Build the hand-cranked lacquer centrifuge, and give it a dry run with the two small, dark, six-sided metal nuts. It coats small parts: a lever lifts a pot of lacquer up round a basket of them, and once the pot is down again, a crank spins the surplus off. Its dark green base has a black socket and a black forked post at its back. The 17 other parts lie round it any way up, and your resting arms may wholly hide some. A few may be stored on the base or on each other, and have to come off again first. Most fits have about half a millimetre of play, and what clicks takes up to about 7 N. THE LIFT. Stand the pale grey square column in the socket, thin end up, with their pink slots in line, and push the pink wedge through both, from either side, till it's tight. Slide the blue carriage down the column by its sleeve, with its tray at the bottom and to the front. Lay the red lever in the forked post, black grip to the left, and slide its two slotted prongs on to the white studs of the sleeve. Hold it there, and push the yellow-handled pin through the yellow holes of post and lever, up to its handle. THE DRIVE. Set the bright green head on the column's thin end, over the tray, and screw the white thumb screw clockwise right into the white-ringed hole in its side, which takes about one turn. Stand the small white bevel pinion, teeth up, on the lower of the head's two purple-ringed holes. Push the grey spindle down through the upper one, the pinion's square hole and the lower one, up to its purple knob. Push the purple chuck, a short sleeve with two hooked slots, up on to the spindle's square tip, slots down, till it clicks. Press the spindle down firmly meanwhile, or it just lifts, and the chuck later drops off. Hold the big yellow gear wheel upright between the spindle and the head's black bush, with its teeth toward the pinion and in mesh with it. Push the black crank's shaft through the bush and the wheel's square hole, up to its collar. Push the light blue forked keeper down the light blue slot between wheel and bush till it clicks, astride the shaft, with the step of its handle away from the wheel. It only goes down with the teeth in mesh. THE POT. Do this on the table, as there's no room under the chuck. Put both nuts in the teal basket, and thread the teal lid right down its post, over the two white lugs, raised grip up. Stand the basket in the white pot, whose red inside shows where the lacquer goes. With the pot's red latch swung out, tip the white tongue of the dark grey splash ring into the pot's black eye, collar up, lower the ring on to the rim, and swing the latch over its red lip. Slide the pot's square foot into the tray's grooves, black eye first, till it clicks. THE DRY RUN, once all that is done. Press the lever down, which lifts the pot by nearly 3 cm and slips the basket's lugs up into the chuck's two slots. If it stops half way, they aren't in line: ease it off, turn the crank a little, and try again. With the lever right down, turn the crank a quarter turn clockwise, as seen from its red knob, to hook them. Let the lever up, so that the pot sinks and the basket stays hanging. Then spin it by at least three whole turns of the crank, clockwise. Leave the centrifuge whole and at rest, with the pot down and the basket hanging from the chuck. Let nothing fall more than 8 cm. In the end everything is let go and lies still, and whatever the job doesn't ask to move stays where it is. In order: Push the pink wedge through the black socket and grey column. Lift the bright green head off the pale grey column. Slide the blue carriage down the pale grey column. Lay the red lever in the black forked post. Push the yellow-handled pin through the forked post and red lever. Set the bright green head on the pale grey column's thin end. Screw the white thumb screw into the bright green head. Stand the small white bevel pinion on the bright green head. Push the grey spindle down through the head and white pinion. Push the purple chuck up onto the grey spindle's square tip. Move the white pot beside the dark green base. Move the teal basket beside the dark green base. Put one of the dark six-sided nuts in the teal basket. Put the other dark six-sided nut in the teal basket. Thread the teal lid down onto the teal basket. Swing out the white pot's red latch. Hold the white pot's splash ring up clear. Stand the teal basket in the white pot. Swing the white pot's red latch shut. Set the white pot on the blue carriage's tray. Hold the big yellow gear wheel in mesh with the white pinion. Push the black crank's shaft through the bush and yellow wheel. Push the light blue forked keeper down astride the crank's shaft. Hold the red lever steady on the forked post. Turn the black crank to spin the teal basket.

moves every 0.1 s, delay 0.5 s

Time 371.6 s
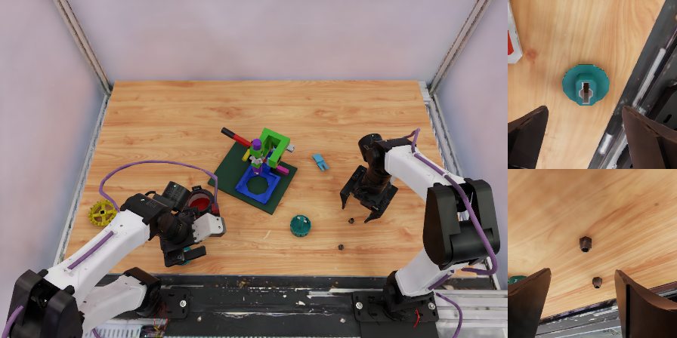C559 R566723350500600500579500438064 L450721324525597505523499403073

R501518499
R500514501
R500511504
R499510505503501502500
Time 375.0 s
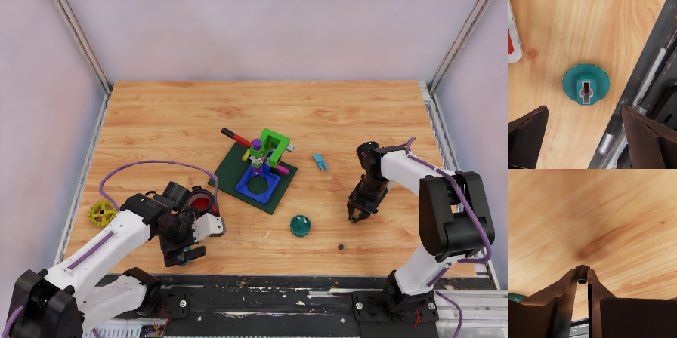C559 R565725351500600499577500436013 L450721324525597505523499403073

R447494491497507500490
R464507492498505500490
R478518494499504500490
R490520498499503500490
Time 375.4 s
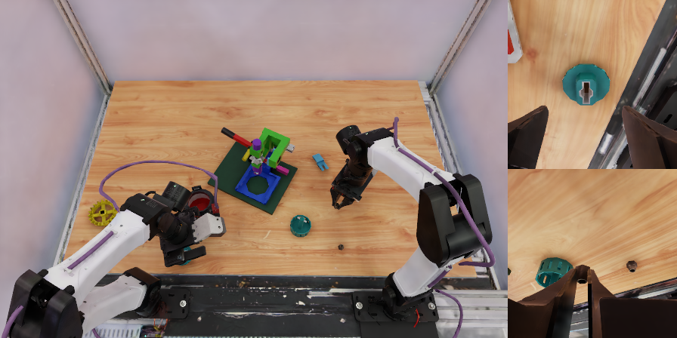C559 R548716353498600502578503438013 L450721324525597505523499403073

R496521499
R497513501
R497507501
R497503501
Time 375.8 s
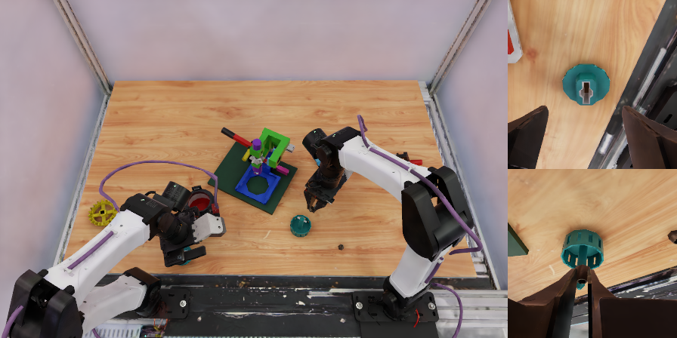C559 R535718350499600499577500436013 L450721324525597505523499403073

R498502500
R499502499
R499502498
R499502498
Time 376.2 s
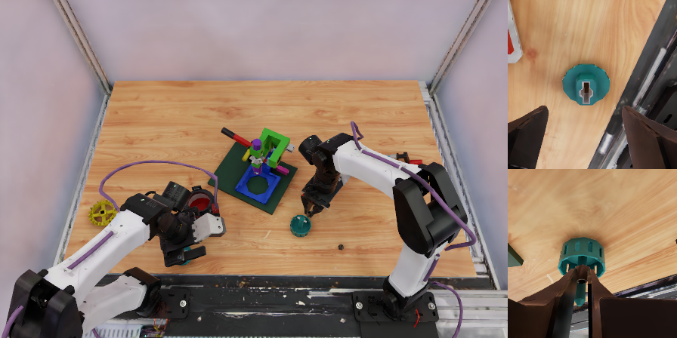C559 R535721350499600498576499435013 L450721324525597505523499403073

R499501499
hold
hold
hold
